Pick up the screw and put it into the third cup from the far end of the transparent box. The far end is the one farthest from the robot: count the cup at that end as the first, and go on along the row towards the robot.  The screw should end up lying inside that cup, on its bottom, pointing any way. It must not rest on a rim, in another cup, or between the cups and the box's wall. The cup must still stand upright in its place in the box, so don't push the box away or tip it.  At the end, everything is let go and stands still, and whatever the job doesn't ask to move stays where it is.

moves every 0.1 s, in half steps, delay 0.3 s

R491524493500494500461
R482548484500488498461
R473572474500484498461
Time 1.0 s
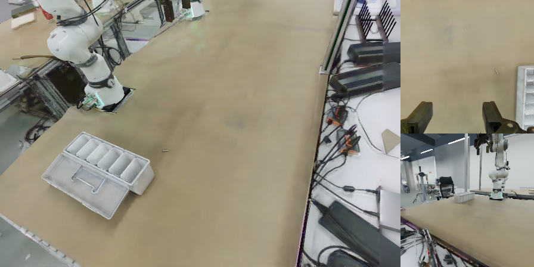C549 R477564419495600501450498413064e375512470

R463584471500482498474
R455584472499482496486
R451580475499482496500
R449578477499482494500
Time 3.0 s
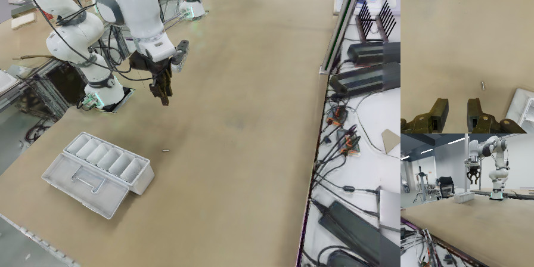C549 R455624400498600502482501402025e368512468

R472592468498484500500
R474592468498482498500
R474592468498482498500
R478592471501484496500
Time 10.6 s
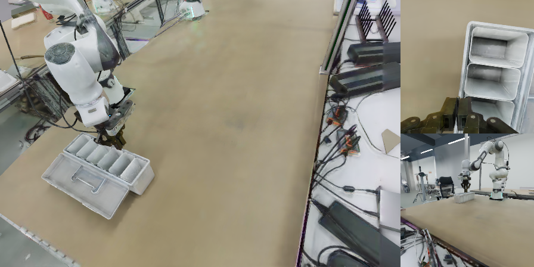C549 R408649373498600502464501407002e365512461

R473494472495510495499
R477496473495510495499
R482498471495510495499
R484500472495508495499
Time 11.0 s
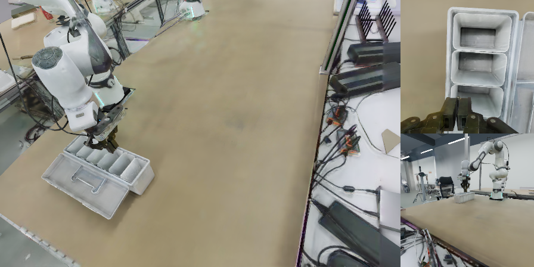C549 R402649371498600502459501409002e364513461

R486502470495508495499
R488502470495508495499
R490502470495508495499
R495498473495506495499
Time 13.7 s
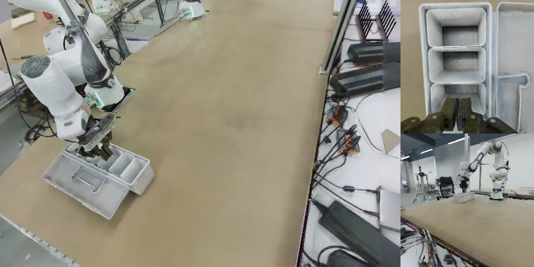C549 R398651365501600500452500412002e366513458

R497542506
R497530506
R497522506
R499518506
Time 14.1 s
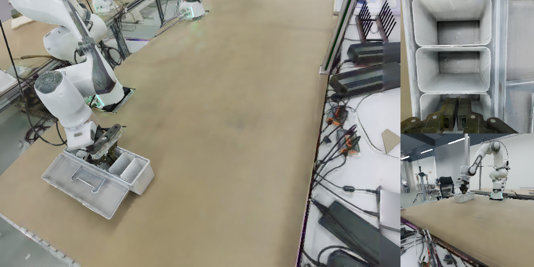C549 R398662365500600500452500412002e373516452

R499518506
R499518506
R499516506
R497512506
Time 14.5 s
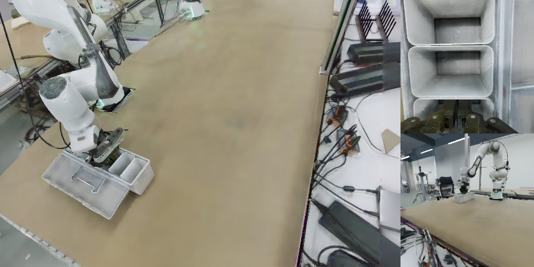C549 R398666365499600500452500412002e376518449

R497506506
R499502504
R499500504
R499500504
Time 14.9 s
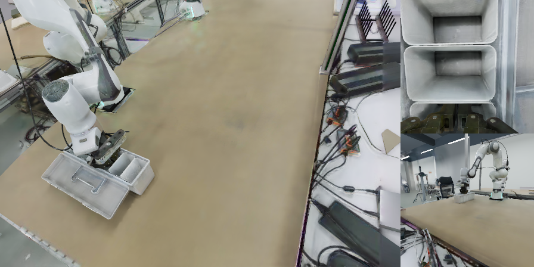C549 R398669365499600500452500412002e377519448

R499500504
R499500506
R499500506
R499500506
R499498504
R499496504
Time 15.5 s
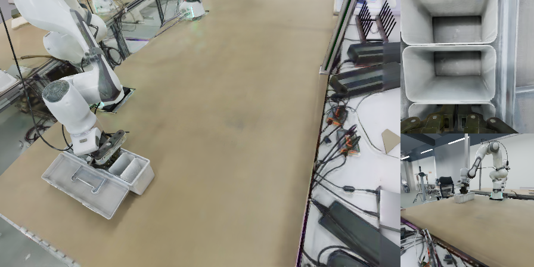C549 R398669365499600500452500412002e377519447

R502496502
R502496502
R502494502500498498514
R502494502500498498510
R502492502500500498509
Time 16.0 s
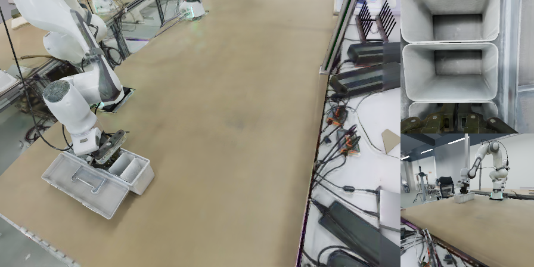C549 R398669366499600500452500412002e377519447

R502492502
R502462500
R504432501
R502388502
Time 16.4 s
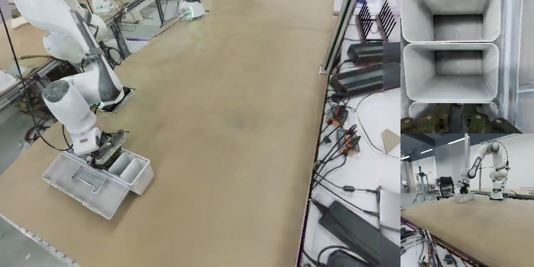C549 R398669366499600500453500412012e377518448

R495354505
R467340518
R444340531
R422368542
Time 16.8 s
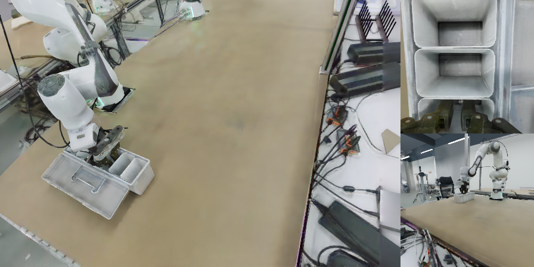C549 R399665365501600500453500412011e374517450

R406396552
R426440545
R451472532499504506500
R473492519499504506500
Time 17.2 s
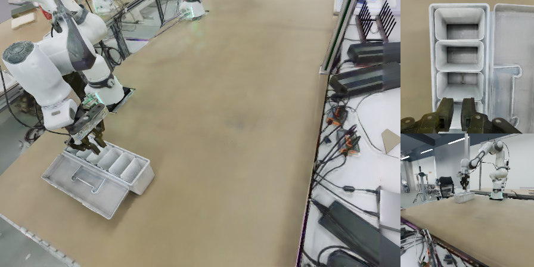C549 R395642367502600500454501411011e359512464

R483502510501502508500
R484504502501502510500
R484500500501504510500
R488500498501504508500
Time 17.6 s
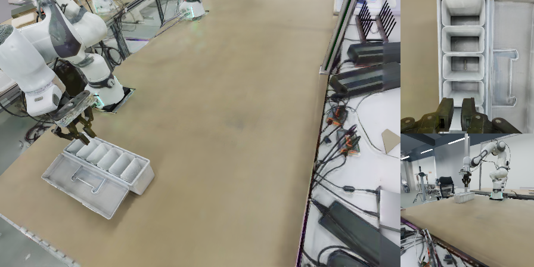C549 R388634372504600500454502411011e349511474

R492498499
R496498498
R498498498
R499496496
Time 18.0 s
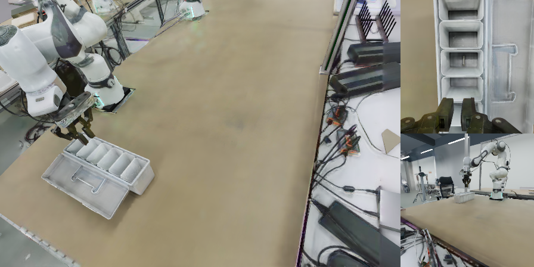C549 R386635372501600500453500412011e349511474

R499496496
R501498496
hold
hold
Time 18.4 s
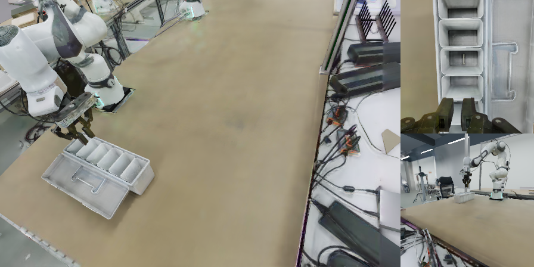C549 R386635373500600500452500412011e349511474

hold
hold
hold
hold
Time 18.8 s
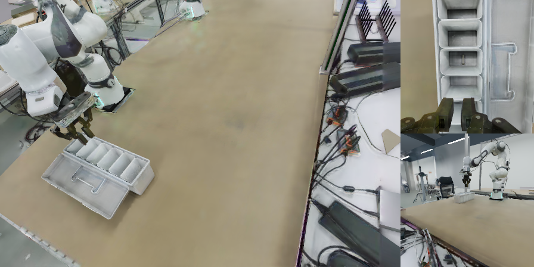C549 R386634372500600500452500412011e349511473

hold
hold
hold
hold
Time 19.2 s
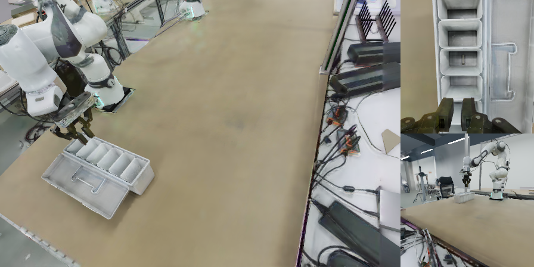C549 R386634372500600500452500412011e349511473

hold
hold
hold
hold
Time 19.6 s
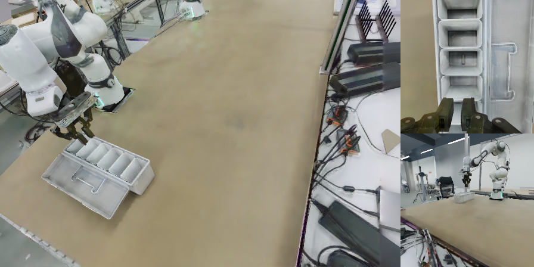C549 R386634372500600500452500412011e349511473

done
